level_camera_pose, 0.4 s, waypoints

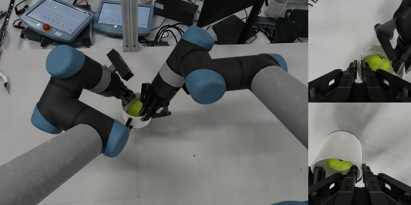R -5 674 364, -45 85 -27, 52 0 -86, 9. L -56 668 432, 44 86 27, 52 0 -86, 8. Camera 823, 3 86 52, 100 -3 0
R499668341455585473552500414009 L486667358544586527552500414008

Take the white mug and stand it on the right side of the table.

R499669341455585473552500414000 L486667358544586527552500414021
